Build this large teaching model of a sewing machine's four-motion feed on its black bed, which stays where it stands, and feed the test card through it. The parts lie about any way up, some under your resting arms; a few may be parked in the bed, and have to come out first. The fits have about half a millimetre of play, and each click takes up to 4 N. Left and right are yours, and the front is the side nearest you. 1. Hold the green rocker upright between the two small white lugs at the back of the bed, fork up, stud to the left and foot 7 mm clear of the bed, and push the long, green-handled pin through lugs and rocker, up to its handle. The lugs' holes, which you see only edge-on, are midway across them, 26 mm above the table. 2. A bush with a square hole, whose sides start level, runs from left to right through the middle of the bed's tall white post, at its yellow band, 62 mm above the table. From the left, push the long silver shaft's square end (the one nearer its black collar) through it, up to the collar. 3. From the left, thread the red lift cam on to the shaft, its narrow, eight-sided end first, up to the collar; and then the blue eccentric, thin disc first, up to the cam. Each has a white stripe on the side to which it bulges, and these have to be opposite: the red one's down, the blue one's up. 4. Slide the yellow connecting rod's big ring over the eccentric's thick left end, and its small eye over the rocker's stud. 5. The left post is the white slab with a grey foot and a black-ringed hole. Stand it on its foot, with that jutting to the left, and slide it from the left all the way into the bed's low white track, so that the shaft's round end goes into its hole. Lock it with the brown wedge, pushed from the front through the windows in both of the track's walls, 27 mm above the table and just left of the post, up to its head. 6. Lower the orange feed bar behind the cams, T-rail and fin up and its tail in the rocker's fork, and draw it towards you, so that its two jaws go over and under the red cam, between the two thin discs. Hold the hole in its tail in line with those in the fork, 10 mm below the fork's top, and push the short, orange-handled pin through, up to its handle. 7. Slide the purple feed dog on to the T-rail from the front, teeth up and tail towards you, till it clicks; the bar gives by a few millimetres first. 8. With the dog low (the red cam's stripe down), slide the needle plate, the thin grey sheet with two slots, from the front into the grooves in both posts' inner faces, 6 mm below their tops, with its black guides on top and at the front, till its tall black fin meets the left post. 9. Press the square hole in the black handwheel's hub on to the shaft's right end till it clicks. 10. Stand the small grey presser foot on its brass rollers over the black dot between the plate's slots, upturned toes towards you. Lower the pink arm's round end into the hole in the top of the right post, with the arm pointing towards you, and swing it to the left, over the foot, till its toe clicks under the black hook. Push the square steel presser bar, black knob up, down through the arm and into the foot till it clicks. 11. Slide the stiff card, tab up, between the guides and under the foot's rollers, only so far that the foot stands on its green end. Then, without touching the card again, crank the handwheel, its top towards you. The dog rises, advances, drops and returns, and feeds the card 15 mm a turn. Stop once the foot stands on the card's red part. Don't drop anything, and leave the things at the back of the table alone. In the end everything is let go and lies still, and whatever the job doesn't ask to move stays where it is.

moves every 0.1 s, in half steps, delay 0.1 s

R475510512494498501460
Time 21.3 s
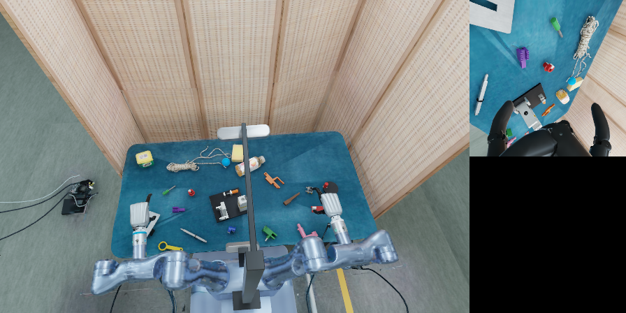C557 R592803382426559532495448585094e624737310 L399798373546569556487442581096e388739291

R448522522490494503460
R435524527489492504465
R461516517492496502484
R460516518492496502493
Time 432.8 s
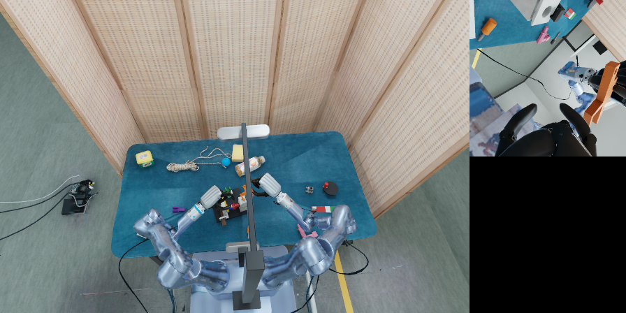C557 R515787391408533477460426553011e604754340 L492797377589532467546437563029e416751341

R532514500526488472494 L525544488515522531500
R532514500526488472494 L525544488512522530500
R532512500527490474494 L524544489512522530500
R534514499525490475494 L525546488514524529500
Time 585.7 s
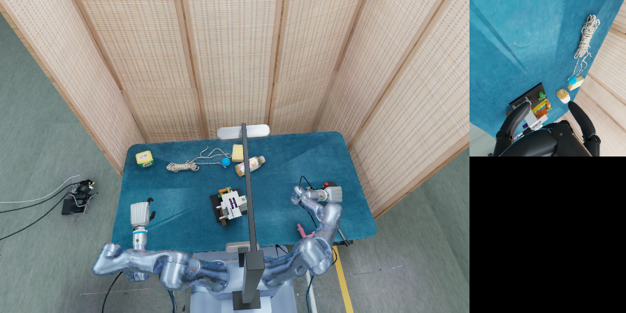C557 R621833414497550587600500503032e593762345 L399799373547569556488443581047e389739305

R495510512
R492510514498504501500
R494510510
R492508511
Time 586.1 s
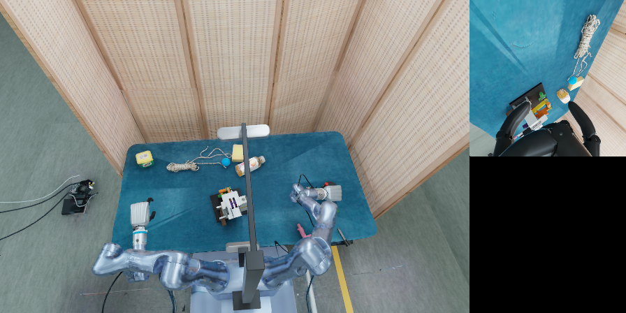C557 R621834417499550586600500501032e588762347 L399799373547569556488443581047e389739305

R496510509501502502500
R495510512
R493510513501502502500
R496506509
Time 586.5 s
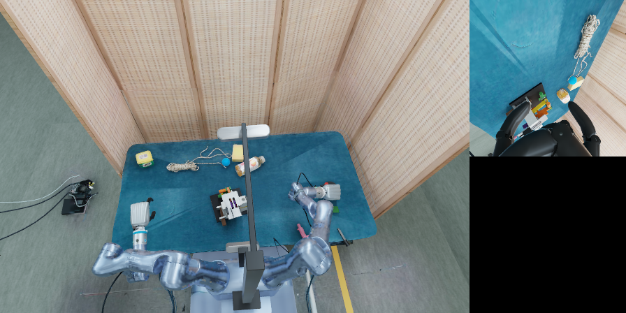C557 R621835419501550587600500499032e585763349 L399799373547569556488443581047e389739305

R494508510
R496510509
R493508508
R495504503
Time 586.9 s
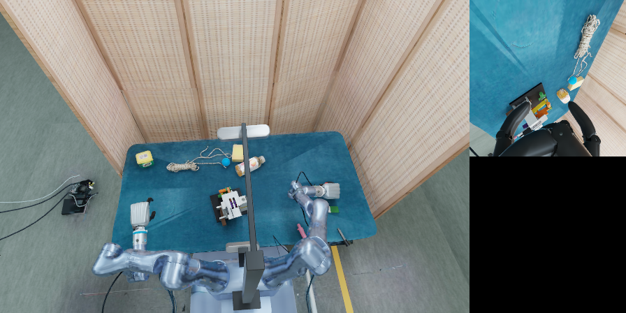C557 R621836421501550587600500499032e582763350 L399799373547569556488443581047e389739305

hold
R497504499
hold
hold
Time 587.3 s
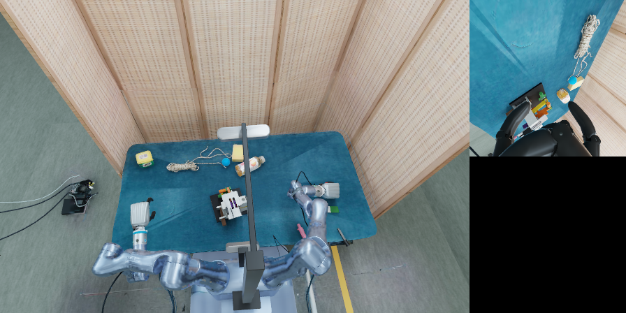C557 R621836421501550587600500499032e581763350 L399799373547569556488443581048e389739305

hold
hold
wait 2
R500500500500502500465
R500500500500502500465
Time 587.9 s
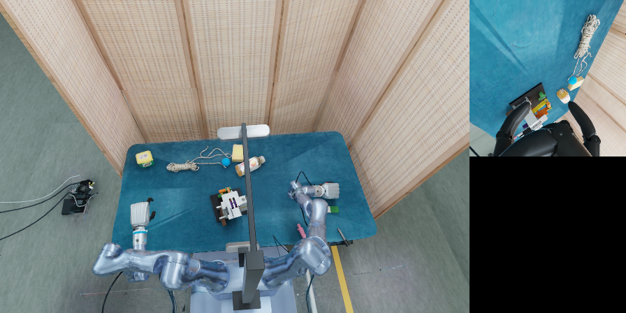C557 R621837421501550587600500499024e581764350 L399799373547569556488443581048e389739305

R498500501500500500488
R500500500500500500488
R500500500500500500488
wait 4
R500480500
R500462500
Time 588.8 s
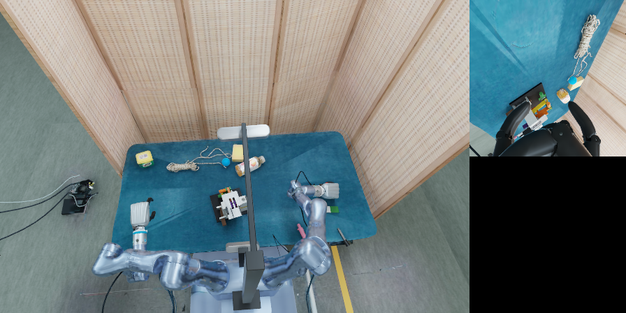C557 R620837421501550587600501499017e581763350 L399799373547569556488443581048e389739305

R501446497
R495442491
R468460483499496498490
R450478475499492498490
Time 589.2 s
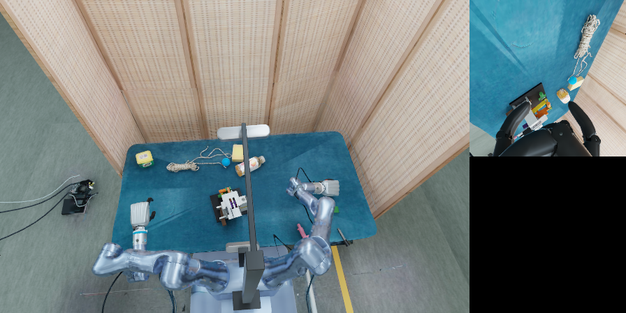C557 R617827420500550587600501500017e587759350 L399799373547569556488443581048e389739305

R463494482499494498490
R465494483501494497490
R446498477502490499490
R453502481500492500490
